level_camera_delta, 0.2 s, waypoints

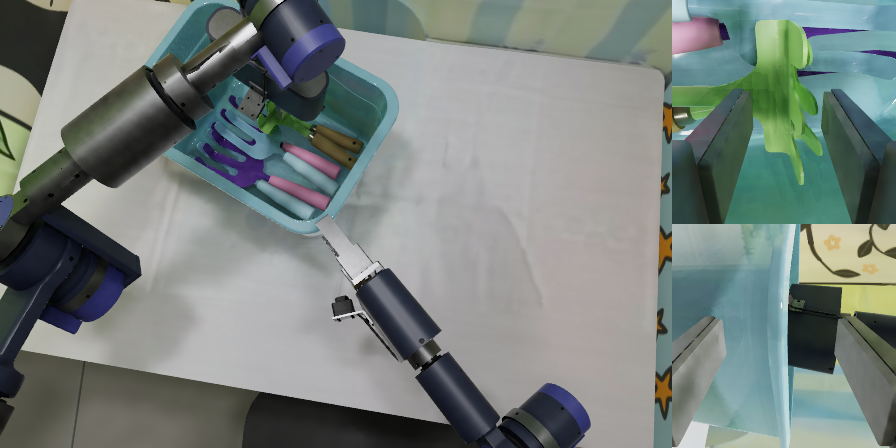R -32 600 120, -60 9 80, -6 -100 7, 50. L -126 704 341, -13 99 8, -83 -16 54, 30. Camera 780, -4 98 22, 100 4 0

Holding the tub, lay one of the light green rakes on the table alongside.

R500500500500500500494 L500500500500500500494
